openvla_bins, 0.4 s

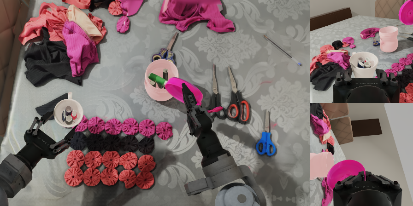R 68 -37 974, -38 -90 24, 12 -30 -95, 3. L -228 39 1064, 45 -59 68, 79 62 1, 63. Camera 1137, 0 -31 -95

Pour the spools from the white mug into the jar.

165 160 132 78 78 173 0 181 79 120 141 112 199 55
